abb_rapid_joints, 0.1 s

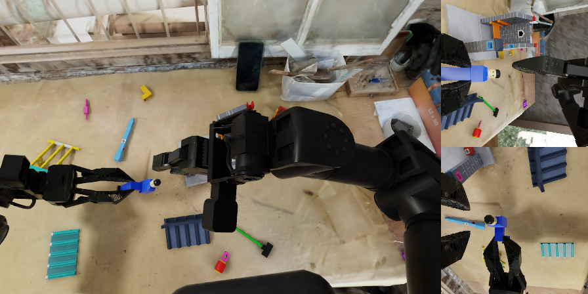R joints -64 -30 59 -126 21 -2 74, 348 124 200, 15 64 -75, 0 76 65, 31. L joints 28 74 18 -111 53 -6 -71, 328 218 151, 1 -95 -30, -100 0 -2, 18. Camera 164 16 718, 40 -3 -91, -7 -100 0
T_ROB_R: MoveAbsJ [-63.8,-30.5,59.3,-126.2,21.4,-2.1,73.9], vmax, fine, tool0;
T_ROB_R: g_MoveTo 30.8;
T_ROB_L: MoveAbsJ [28.5,73.7,18.2,-111.5,53.4,-5.6,-71.3], vmax, fine, tool0;
T_ROB_L: g_MoveTo 17.9;

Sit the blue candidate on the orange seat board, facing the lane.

T_ROB_R: MoveAbsJ [-65.8,-27.7,61.8,-124.3,23.6,-3.4,74.7], vmax, fine, tool0;
T_ROB_R: g_MoveTo 30.6;
T_ROB_L: MoveAbsJ [26.9,69.8,15.8,-111.6,57.6,-4.2,-68.7], vmax, fine, tool0;
T_ROB_L: g_MoveTo 2.8;
